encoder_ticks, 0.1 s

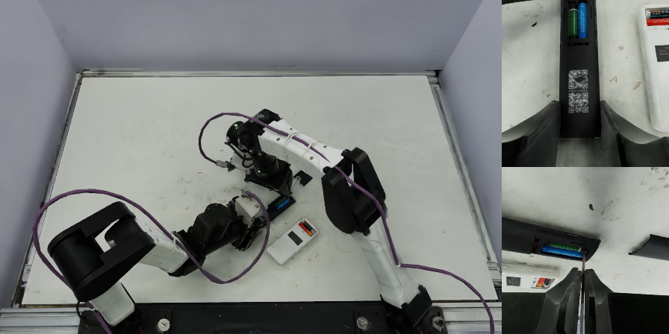R joints 42 136 118 -80 8 -20, 314 -64 43, -2 -19 -98, 89 -45 7, 2. L joints -51 95 22 47 1 0, 238 17 19, 56 -70 -45, -78 -62 0, 40. Camera -153 26 947, 51 0 -86, -1 -100 0
2526,3599,3385,1139,2135,1818,2,1472,3134,2297,2579,2060,2047,40

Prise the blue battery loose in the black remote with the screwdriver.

2526,3595,3379,1126,2136,1819,0,1471,3142,2287,2531,2056,2046,20
